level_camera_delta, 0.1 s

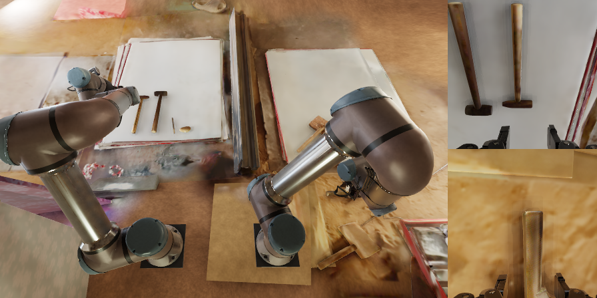R 557 1070 383, -4 99 -10, -6 9 99, 52. L -564 851 840, 0 83 56, -100 0 -1, 42. Camera 1069, -2 86 51, 100 2 0

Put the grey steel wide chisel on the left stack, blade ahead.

R498521501500500501478 L500500500500500500501
